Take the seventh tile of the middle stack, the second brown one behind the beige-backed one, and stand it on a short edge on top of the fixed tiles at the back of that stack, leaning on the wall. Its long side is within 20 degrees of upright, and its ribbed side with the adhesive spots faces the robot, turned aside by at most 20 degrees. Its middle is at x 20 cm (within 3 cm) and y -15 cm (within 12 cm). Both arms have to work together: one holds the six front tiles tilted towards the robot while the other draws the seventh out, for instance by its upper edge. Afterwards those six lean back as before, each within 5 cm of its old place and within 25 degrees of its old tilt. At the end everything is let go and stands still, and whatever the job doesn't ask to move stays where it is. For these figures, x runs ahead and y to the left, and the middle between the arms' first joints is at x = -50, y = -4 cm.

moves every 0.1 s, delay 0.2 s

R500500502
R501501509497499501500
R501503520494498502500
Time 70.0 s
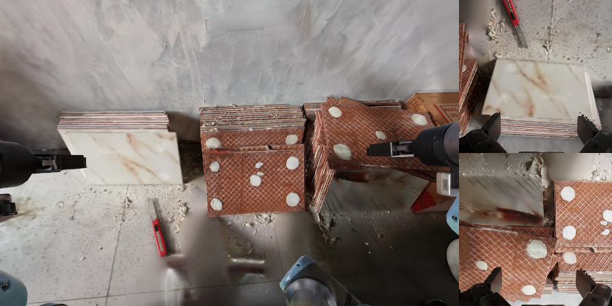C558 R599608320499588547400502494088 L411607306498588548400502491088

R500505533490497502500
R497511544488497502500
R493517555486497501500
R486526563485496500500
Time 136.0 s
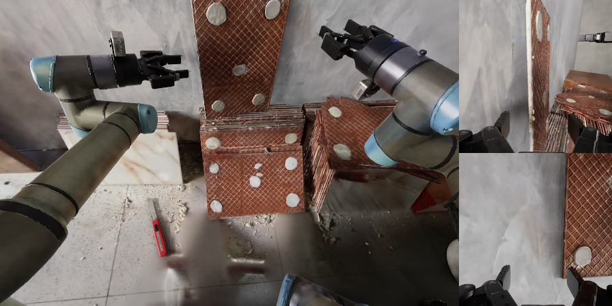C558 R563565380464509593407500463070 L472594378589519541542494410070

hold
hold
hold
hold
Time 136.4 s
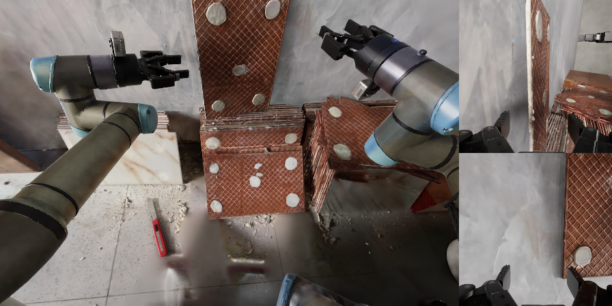C558 R563565380464509593407500463070 L472594378589519541542494410070

hold
hold
hold
hold
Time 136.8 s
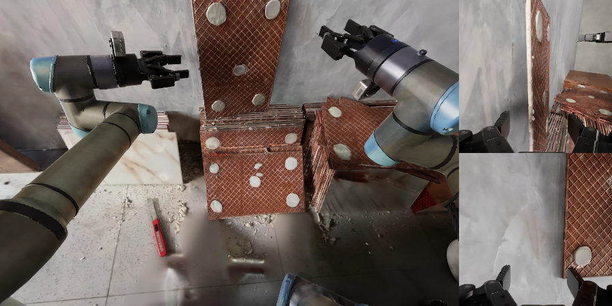C558 R563565380464509593407500463070 L472594378589519541542494410070

hold
hold
hold
hold
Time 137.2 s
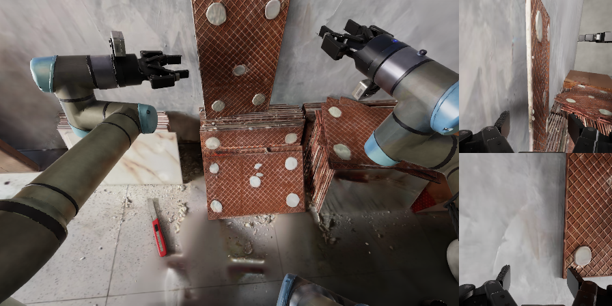C558 R563565380464509593407500463070 L472594378589519541542494410070

done
